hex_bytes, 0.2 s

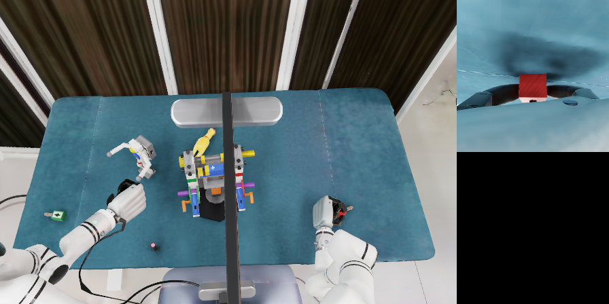R 377 1224 450, 67 70 23, -32 0 95, 27, tips -9 98 120, -26 120 148, -24 69 86, -40 74 74, -55 78 62. L -313 981 417, -49 63 59, 86 26 44, 39, tips -12 91 125, 3 126 151, 10 72 83, 28 75 80, 45 79 71. Camera 1238, -1 87 49, 100 1 0

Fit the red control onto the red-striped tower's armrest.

74080973880780F7E2FFF80080080080080080080080080080080080080080080080080080080080080090F800800800800800800800800800800800800800800800
